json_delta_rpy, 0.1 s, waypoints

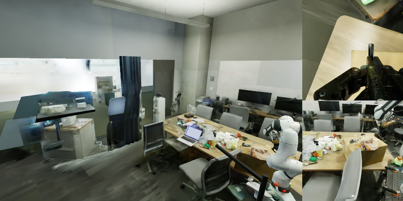R 319 -352 188, -44 5 -90, 60 76 -25, 8. Camera -878 1262 1215, 96 -12 -26, -12 -99 0

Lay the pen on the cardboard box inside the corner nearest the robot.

{"arm": {"position": {"x": 8.2, "y": -29.6, "z": -17.6}, "rotation": {"roll": -0.6, "pitch": 1.6, "yaw": 1.2}, "grip": 0.00}}
